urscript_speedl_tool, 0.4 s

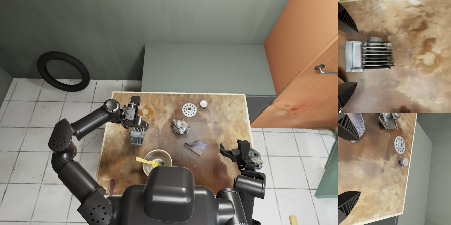R 351 1096 337, -19 58 79, 97 0 23, 94. L -181 1091 411, 1 100 0, 99 0 -10, 94. Camera 1242, 1 90 43, 100 -1 0

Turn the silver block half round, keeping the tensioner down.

speedl(in_tool([0.000, 0.000, 0.000, 0.00, 0.00, 0.00]), a=5) # right
rq_move(0) # right
speedl(in_tool([0.002, -0.005, 0.076, 0.00, -0.01, -0.03]), a=5) # left
rq_move(0) # left
